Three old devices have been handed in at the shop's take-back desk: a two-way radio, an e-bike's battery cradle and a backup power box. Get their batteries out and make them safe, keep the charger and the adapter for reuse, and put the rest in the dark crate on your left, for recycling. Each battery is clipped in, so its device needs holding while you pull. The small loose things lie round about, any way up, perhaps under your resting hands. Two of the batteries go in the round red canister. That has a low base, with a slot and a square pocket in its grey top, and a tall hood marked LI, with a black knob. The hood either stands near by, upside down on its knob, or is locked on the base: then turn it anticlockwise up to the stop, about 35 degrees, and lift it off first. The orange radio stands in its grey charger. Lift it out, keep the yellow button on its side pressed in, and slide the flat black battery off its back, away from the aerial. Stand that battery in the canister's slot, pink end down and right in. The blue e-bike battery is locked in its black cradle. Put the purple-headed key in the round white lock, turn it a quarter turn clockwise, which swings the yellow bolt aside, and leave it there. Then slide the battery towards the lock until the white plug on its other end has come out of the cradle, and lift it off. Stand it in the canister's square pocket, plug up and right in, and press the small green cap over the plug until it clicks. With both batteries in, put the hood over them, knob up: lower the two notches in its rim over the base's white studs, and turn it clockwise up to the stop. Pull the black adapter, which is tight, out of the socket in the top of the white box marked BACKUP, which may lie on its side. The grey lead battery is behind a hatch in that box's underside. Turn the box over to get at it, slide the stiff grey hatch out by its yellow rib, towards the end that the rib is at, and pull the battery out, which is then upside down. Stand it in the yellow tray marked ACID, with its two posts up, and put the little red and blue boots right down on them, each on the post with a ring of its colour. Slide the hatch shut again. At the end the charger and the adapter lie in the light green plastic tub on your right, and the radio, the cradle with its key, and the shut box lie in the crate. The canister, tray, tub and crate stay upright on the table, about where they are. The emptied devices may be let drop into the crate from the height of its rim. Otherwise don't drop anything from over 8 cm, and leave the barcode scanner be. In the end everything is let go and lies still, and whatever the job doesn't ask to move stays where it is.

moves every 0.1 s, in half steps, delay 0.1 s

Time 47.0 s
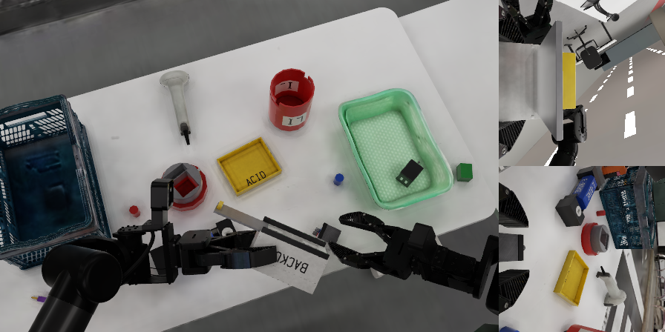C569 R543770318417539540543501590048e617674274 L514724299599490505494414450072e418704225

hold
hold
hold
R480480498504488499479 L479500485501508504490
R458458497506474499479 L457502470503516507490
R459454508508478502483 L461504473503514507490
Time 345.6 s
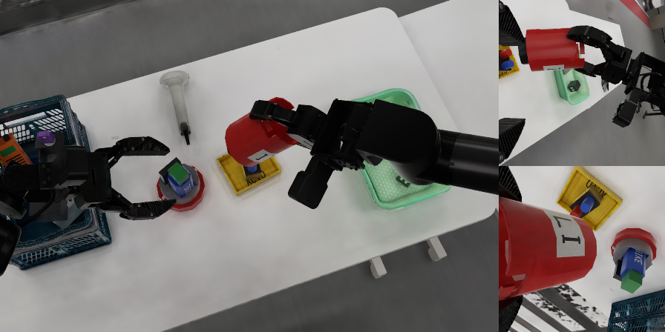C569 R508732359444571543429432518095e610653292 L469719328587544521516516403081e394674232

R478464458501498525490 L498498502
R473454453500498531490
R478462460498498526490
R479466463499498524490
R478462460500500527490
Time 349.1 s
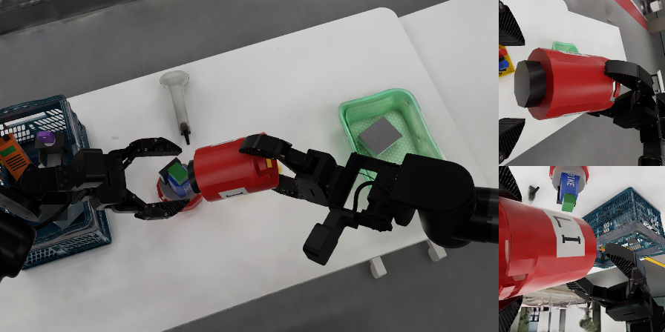C569 R498716336416538539466408519095e621652280 L474722329587543523518517403081e396676233

L518512502
L516512501
L514510501
L516510501
L516510503
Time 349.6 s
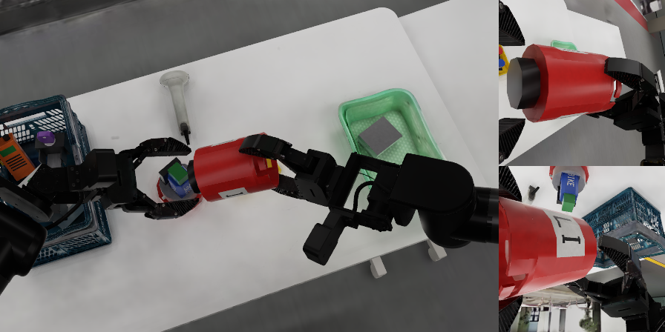C569 R498716336416538539466408519095e621652280 L478724330587543523518517403081e398677235

L510508500500500500460
L504504499500500500460
L502502498500502500460
L502502500500502500460
L502502498500500500460
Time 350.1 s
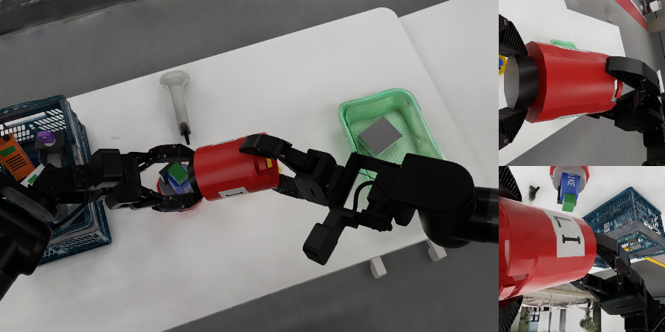C569 R498716336416538539467408519095e621652280 L479724330588543523517517403058e398678235

L502500498500500500460
hold
hold
hold
hold
R500500500500500500514
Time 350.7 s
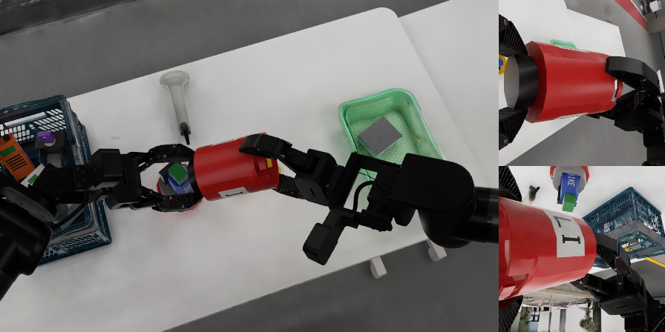C569 R498716336416538539466408519095e621652280 L479724330587543523518517403058e398678235

R500500500500500500507
R500500500500500500506
hold
L496500501
L496498501
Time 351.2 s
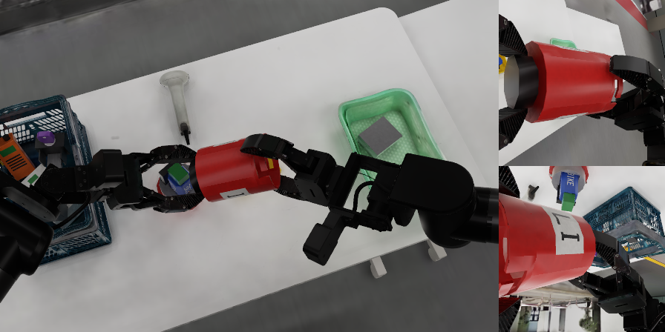C569 R497715336416538539467408519101e621652280 L480725330588543523517516403058e399678235

hold
hold
R524492491
R547482480
R561476474
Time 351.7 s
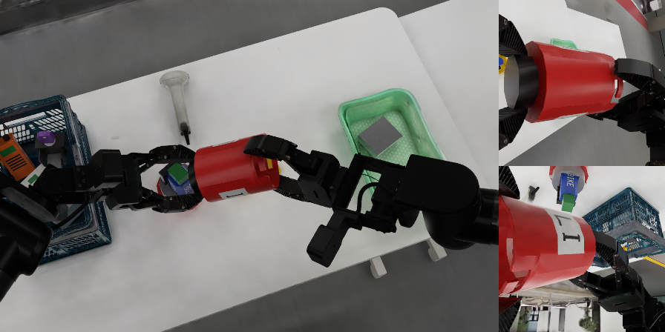C569 R502714334416538539467408519101e623651276 L479725330588543523517516403058e398677236

R559474474
R534484485 L497492505510508510490
R511494496 L494486509520516521490
L493476513524518523490
L494478511524518523490
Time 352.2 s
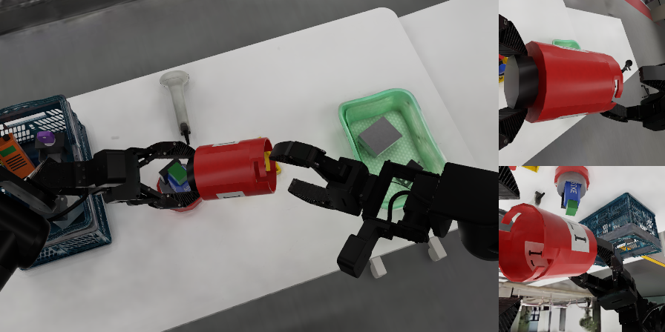C569 R509710330416538539467408519101e628647268 L478723331584551521506528404058e398675238

L494480511523518525490
L496480511523520525490
L494478511524520523490
L494482511524518523490
L492486510521518525490
